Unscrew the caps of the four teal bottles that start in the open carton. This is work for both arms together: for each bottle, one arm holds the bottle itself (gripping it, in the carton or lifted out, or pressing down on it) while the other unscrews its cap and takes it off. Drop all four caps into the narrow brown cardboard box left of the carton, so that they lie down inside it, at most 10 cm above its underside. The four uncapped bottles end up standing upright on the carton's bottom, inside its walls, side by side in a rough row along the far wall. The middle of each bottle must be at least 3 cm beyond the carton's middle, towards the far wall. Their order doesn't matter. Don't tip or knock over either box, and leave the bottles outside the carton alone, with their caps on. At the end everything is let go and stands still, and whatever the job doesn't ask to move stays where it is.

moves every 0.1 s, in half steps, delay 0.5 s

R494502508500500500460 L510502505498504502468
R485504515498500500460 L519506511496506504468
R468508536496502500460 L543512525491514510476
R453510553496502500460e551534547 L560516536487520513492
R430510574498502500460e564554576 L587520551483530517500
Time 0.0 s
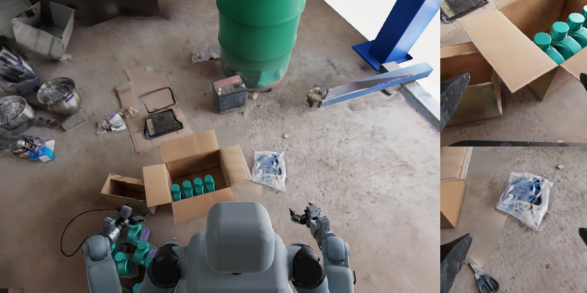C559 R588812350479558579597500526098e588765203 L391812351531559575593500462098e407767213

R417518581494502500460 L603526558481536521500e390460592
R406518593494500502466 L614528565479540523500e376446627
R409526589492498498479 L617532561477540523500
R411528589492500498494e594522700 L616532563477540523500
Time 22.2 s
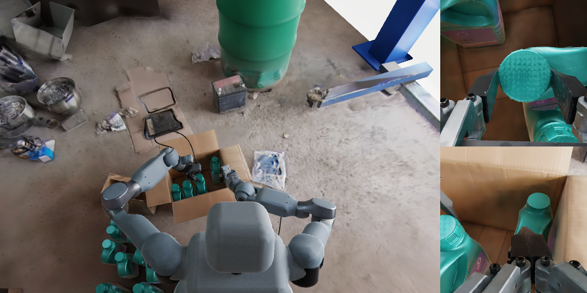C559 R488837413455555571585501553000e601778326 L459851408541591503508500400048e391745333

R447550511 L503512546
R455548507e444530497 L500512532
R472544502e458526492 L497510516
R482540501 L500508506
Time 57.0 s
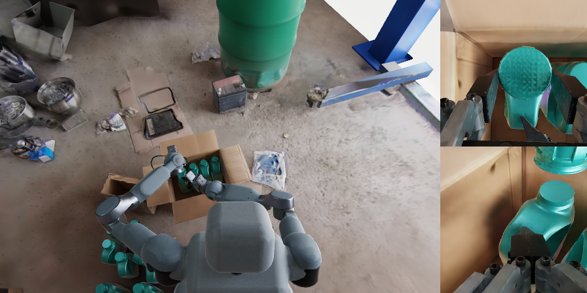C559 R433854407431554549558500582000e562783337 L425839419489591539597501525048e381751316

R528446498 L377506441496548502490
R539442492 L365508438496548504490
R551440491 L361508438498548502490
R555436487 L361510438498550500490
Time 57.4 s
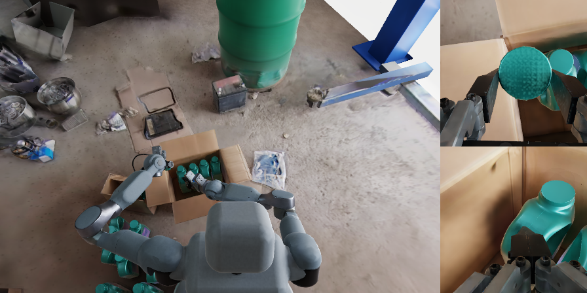C559 R434850407433556548558500581000e566782338 L406829412502590543600499497048e371737301

R553442489e565488488 L361512438498548502490
R547448489e557488489 L363514442498542504490
R529462492 L381522453498530502490
R520474495 L394530460498524502490
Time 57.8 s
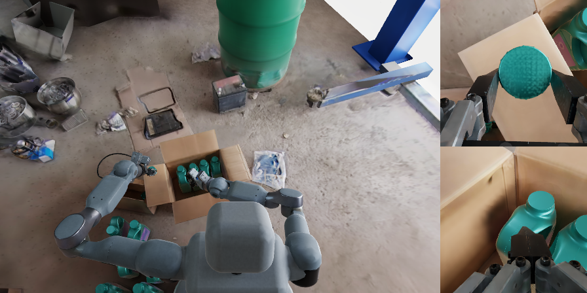C559 R442841406433556548558500581000e574779338 L387829403515590540594500466048e366726292

R508484498 L414536463498518504490
R504492500 L426536468498510504490
R500496500e503486510 L449530477498506502490
Re503482512 L465522482498504502490e503520512
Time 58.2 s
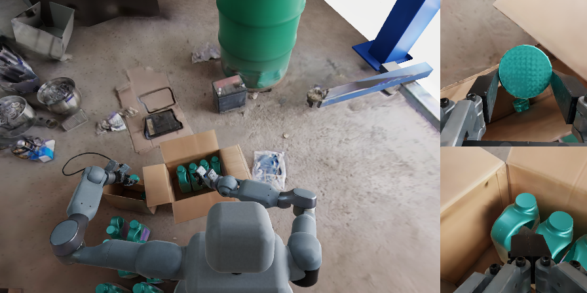C559 R452832404432556548558500581000e585777337 L362831392528590533576500435048e366726289

L483512489e502516502
L494504500
hold
L500504498
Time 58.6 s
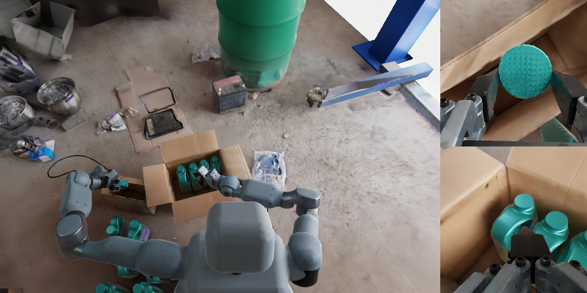C559 R453831403432555548558500581000e587775337 L350837387529591530571500429048e367728293

L500504498
hold
hold
hold
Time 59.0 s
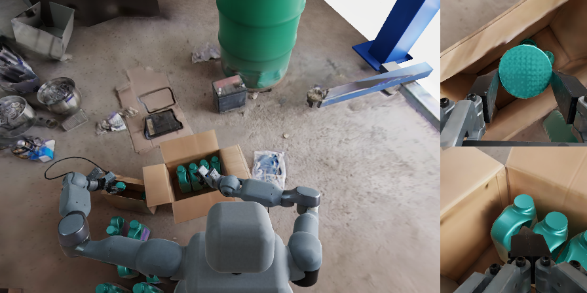C559 R453831403432555548558500581000e587774338 L348837387529591530570500429048e367729294

hold
R510496499500500500540 L500500500500500500540
R518492499500500500540 L500500500500500500540
R540484496500500500540 L500500500500500500540
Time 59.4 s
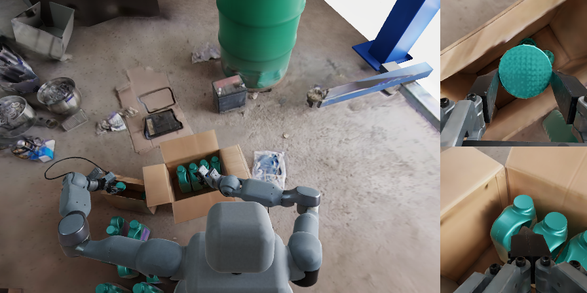C559 R453831403432555549558500581000e588774338 L348838386529591529570500429048e367729294

R556476493500500502540 L500498500500500500532
R575470492500500502540 L502486494500500500518
R581464491500500502540 L505474488500500500509
R575464492500500500536 L507450482
R565466492500498500522 L513436479
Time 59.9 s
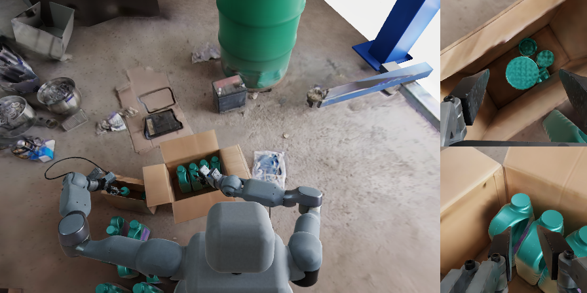C559 R457830403432555549558500581039e592772336 L348838386529591529570500429083e367729294

R543474492500498502511 L515434481
R530484498 L517440483
R510490497 L513454489
R502494500 L508468494
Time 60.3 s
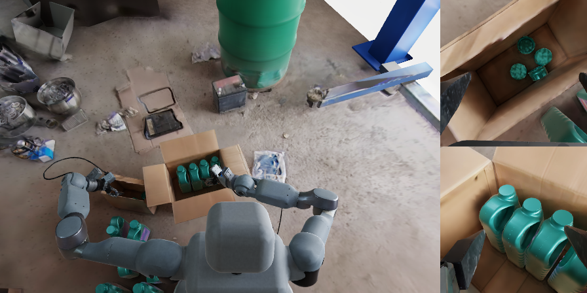C559 R474824402433556549559500581091e605767332 L348833383529592528570500429100e366727289

R496496500e500488508 L506484496
R498496500e500488508 L502494498
hold
hold
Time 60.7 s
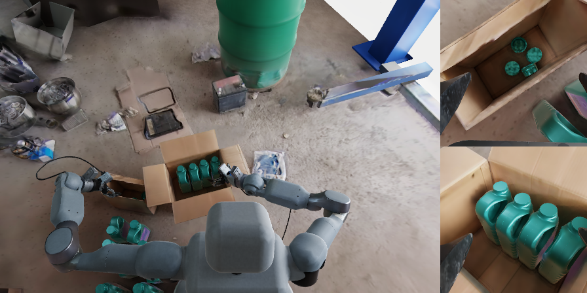C559 R481821401432555549558500581101e612763329 L350822379529591529570500429100e365725281

hold
hold
hold
hold
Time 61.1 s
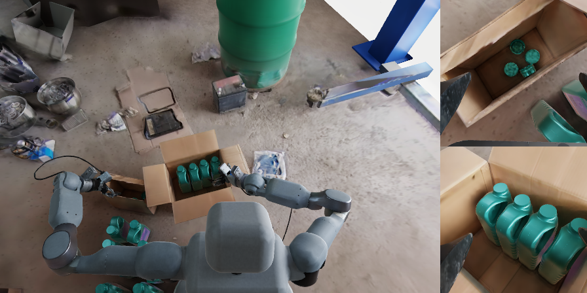C559 R480821401432555548558501581101e612762329 L351821379529591529570500429100e365724279

hold
hold
hold
hold
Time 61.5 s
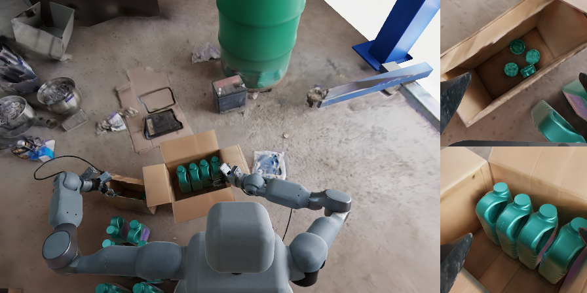C559 R480821401432555548558501581101e612762329 L351820379529591529570500429100e365724279

hold
hold
hold
hold
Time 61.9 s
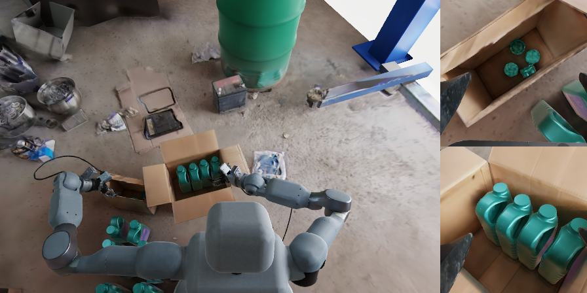C559 R480821401432555548558501581101e612762329 L351820379529591529570500429100e365724279

hold
hold
hold
hold
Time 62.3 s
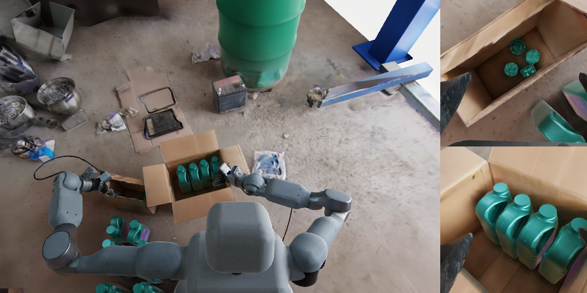C559 R480821401432555548558501581101e612762329 L351820379529591529570500429100e365724279

done
